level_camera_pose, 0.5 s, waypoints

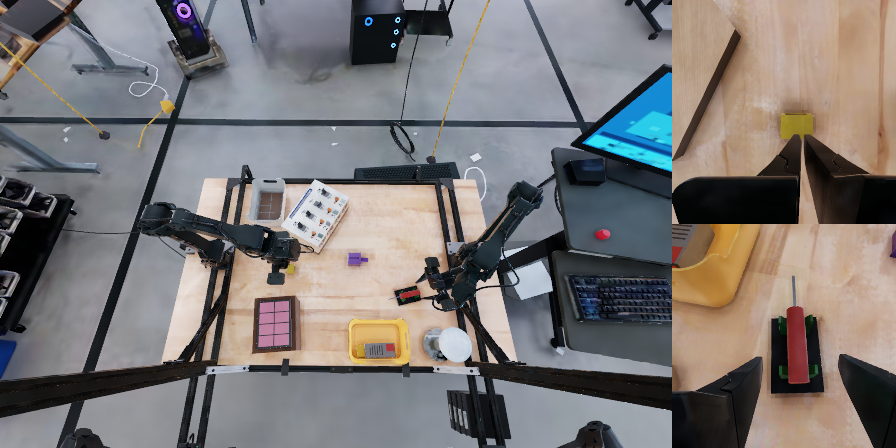R 304 973 178, -62 77 -15, -24 0 97, 51. L -170 960 270, 25 97 0, -3 1 -100, 0. Camera 1054, 0 91 40, 100 0 0
R576743295438577485476500597051 L458740318525597500497501400000

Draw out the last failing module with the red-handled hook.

R569752293438577485477500597052 L458733318
